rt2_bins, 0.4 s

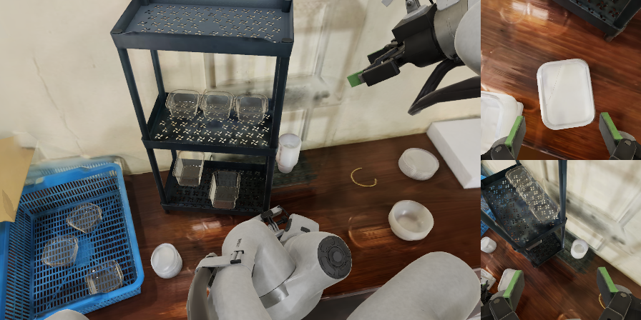R 421 -348 521, 52 48 -71, 67 -74 0, 90. L 237 -136 106, 43 18 -88, 37 -93 -1, 91. Camera -117 -2 925, 64 -12 -76, -18 -98 0

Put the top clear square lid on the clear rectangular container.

0 128 128 128 128 128 128 0 129 127 120 129 128 136 0
